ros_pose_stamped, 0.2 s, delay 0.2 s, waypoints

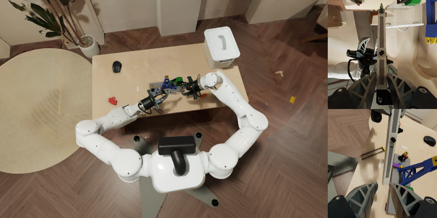R 464 -92 197, 7 65 -76, 92 24 29, 27. L 437 18 249, 43 -89 16, 89 44 6, 16. Camera -32 48 1280, 33 -1 -94, -5 -100 0
right_pose: {position: {x: 0.4640, y: -0.0922, z: 0.1973}, orientation: {x: -0.534, y: -0.771, z: -0.305, w: 0.165}}
right_gripper: {position: 0.0271}
left_pose: {position: {x: 0.4373, y: 0.0182, z: 0.2491}, orientation: {x: 0.361, y: 0.539, z: -0.384, w: 0.657}}
left_gripper: {position: 0.0159}

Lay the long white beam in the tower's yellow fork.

right_pose: {position: {x: 0.4640, y: -0.0922, z: 0.1971}, orientation: {x: -0.534, y: -0.771, z: -0.305, w: 0.166}}
left_pose: {position: {x: 0.4644, y: 0.0198, z: 0.2610}, orientation: {x: 0.236, y: 0.624, z: -0.384, w: 0.638}}
left_gripper: {position: 0.0000}
